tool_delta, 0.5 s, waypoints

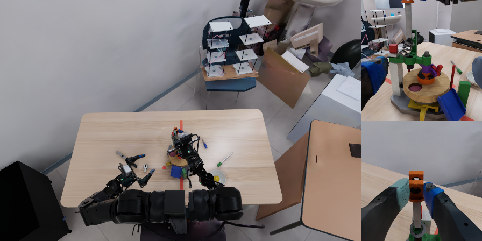R -39 928 499, -41 12 90, 91 1 41, 16. L -178 1002 370, 81 -19 55, 56 -1 -83, 83. Camera 1224, -2 86 52, 100 2 0

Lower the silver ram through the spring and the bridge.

R487500502500499500484 L500500500500500500501
